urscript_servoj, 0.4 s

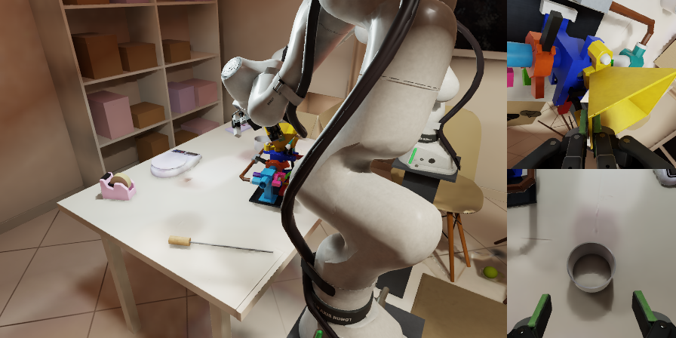R joints 19 39 -19 -99 65 112 -130, 634 -297 96, -6 70 -71, 100 9 0, 86. L joints -110 15 73 -130 -73 129 -19, 387 33 211, -11 -63 -77, 58 -67 46, 4. Camera -104 936 642, 49 -73 -48, -83 -55 -1
servoj([0.3247, 0.6746, -0.3315, -1.7289, 1.1280, 1.9585, -2.2653]) # right
rq_move(0) # right
servoj([-1.9256, 0.2671, 1.2711, -2.2659, -1.2806, 2.2587, -0.3339]) # left
rq_move(243) # left

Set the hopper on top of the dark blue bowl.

rq_move(1) # right
servoj([-1.8038, 0.3293, 1.2299, -2.2005, -1.2146, 2.0896, -0.2335]) # left
rq_move(255) # left
